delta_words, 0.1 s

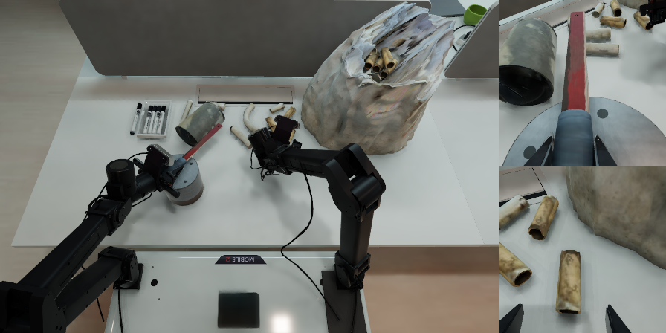R 132 811 584, 37 51 77, 90 -1 -43, 54. L -203 746 438, 55 41 73, 79 4 -62, 26. Camera 879, 1 86 51, 100 -1 0

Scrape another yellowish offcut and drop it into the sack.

R right 1 down 2 away 2 tipaway 0 open 1 L right 3 down 11 near 8 tipnear 3 cw 1 close 26
